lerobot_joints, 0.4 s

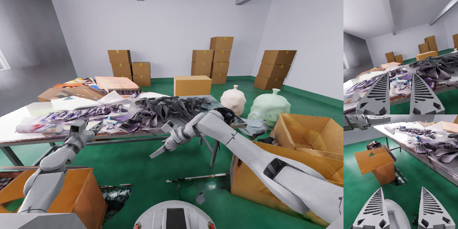R joints -49 -22 -42 -100 14 -63 36, 326 98 93, 32 62 -71, 89 -46 0, 119. L joints 91 17 -21 -97 -4 4 -15, 422 480 227, 100 9 -1, 8 -96 -26, 71. Base. Camera -236 22 614, 89 -1 -46, -1 -100 0
{"right_j1.pos": -49.2, "right_j2.pos": -22.4, "right_j3.pos": -41.7, "right_j4.pos": -100.3, "right_j5.pos": 14.5, "right_j6.pos": -62.5, "right_j7.pos": 35.8, "right_grip.pos": 99, "left_j1.pos": 90.9, "left_j2.pos": 17.4, "left_j3.pos": -21.5, "left_j4.pos": -97.5, "left_j5.pos": -4.0, "left_j6.pos": 3.9, "left_j7.pos": -14.6, "left_grip.pos": 59, "forward.pos": 0.0, "left.pos": 0.0, "turn_left.pos": 0.0}

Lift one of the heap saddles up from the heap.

{"right_j1.pos": -49.2, "right_j2.pos": -22.4, "right_j3.pos": -41.7, "right_j4.pos": -100.3, "right_j5.pos": 14.5, "right_j6.pos": -62.6, "right_j7.pos": 35.8, "right_grip.pos": 99, "left_j1.pos": 90.9, "left_j2.pos": 17.4, "left_j3.pos": -21.5, "left_j4.pos": -97.5, "left_j5.pos": -4.0, "left_j6.pos": 3.9, "left_j7.pos": -14.6, "left_grip.pos": 59, "forward.pos": 18.9, "left.pos": -5.8, "turn_left.pos": -0.5}
